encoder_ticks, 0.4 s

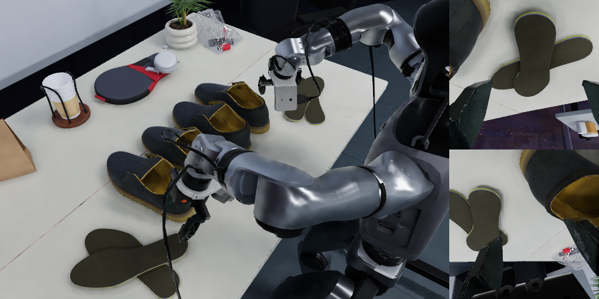R joints -106 -52 101 1 -6 13 77, 339 -143 120, 28 -34 -90, 76 65 -1, 65. L joints -119 79 -127 -4 5 1 -61, 302 285 100, 22 36 -91, -84 54 1, 81. Camera 19 521 662, 41 -56 -72, -81 -59 0
837,1460,3192,2057,1983,2195,2919,65,699,2947,597,1997,2106,2064,1348,81

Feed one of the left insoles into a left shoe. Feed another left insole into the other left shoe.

865,1422,3220,2037,2028,2365,2941,77,724,2960,627,1997,2114,2066,1329,82
